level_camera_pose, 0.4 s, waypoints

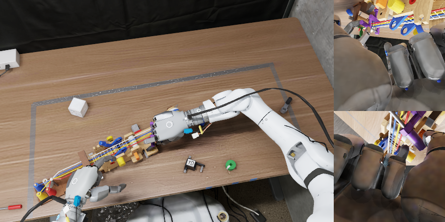R -48 1024 418, -46 88 13, 89 46 4, 28, tips -62 -144 232, -58 -180 232, -30 -145 134, -9 -147 131, 10 -153 122. L -161 980 286, 59 74 31, -40 -7 92, 78, tips -72 124 225, -73 218 225, -30 153 127, -9 155 123, 10 161 115. Camera 1131, 0 88 47, 100 0 0
R488756354454588513589546504028t500500500i500500500m500500500r500500500l500500500 L460745321559574531460493592078t500500500i500500500m500500500r500500500l500500500

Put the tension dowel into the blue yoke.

R495748354458590516591542501042t498503501i499496501 L460745322559574531460493592080
